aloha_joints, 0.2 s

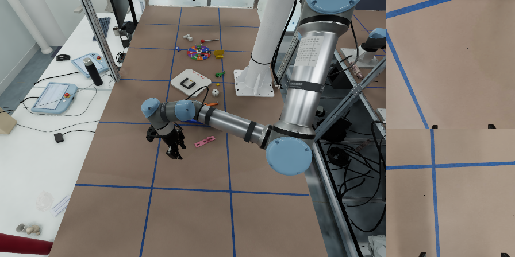R joints 92 -95 99 -96 129 1, 449 -847 226, -2 -9 -100, -6 -99 9, 88. L joints -70 -98 -97 -65 -132 4, 453 669 155, -36 13 -93, -23 -97 -5, 61. Camera 383 1114 1006, 2 -57 -82, -100 -4 0
[-1.219, -1.716, -1.701, -1.142, -2.298, 0.070, 0.69, 1.601, -1.656, 1.731, -1.680, 2.257, 0.014, 1.00]

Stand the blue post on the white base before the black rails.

[-1.057, -1.862, -1.643, -0.992, -2.354, 0.019, 0.69, 1.601, -1.656, 1.731, -1.680, 2.257, 0.014, 1.00]
